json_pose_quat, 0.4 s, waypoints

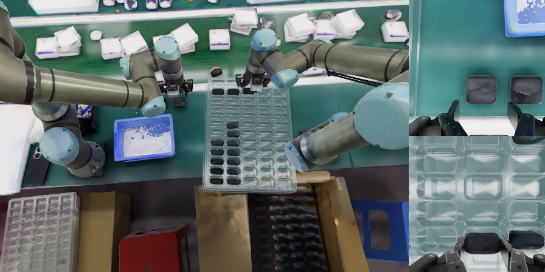R 255 -213 62, 0 1 -100, 9 100 1, 51. L 253 97 55, 0 1 -100, 0 100 1, 67. Camera -270 -2 1022, 32 0 -95, -6 -100 -1
{"right": {"position": [0.255, -0.213, 0.062], "rotation": [0.001, -0.044, -0.999, -0.003], "gripper": 0.051}, "left": {"position": [0.253, 0.097, 0.055], "rotation": [0.002, -0.002, -1.000, -0.003], "gripper": 0.067}}

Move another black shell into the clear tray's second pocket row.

{"right": {"position": [0.255, -0.213, 0.050], "rotation": [0.002, -0.043, -0.999, -0.002], "gripper": 0.011}, "left": {"rotation": [0.003, -0.003, -1.000, -0.003]}}
